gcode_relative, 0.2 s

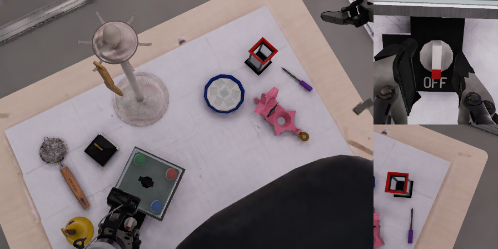R 459 -441 313, 75 31 -58, 40 -91 3, 121. L 249 164 39, 27 -32 -91, -75 -66 1, 30. Camera 195 35 1134, 19 -10 -98, -45 -89 0

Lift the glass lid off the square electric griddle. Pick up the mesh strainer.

T1 G91 G1 X0.3 Y10.2 Z-1.8 A-0.9 B0.0 C3.1 S81.2
T2 G91 G1 X-3.1 Y3.1 Z10.1 A0.0 B0.0 C0.0 S29.7
